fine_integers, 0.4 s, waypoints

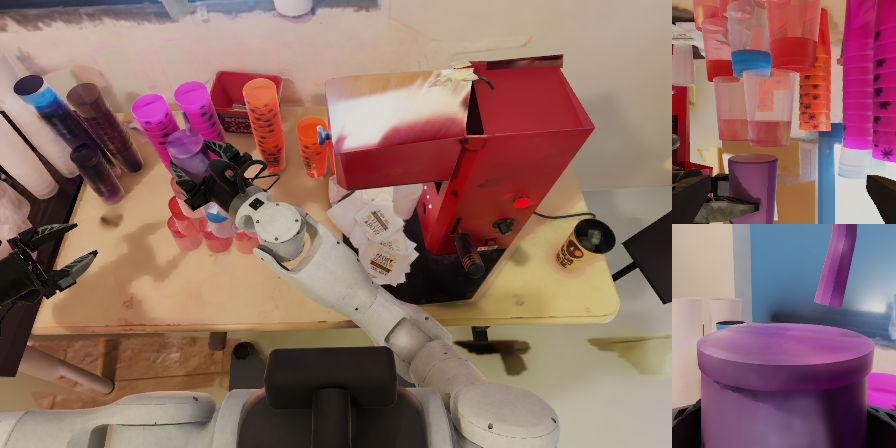R 492 273 369, 67 74 0, 74 -67 0, 66. L 355 492 290, 70 -69 -19, 71 71 0, 79. Camera 1 -8 1015, 47 1 -88, 0 -100 -1
49212,27345,36888,-17251,-7655,-17275,6589,35462,49169,29010,6859,16628,-5668,7870

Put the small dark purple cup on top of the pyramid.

49162,27324,36238,-17264,-7685,-17247,5535,35451,49162,28983,6861,16632,-5688,7920
